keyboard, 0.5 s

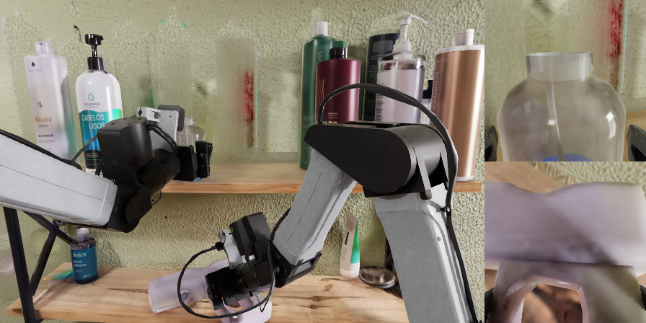R -37 397 612, -41 60 69, 85 -1 52, 87. L -113 86 615, 27 -20 94, 96 2 -27, 90. Camera 438, 0 19 98, 100 2 0

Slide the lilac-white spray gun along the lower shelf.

R> d38 r1 w1 k1 q20 j1 x40 L> f2 w1 x13
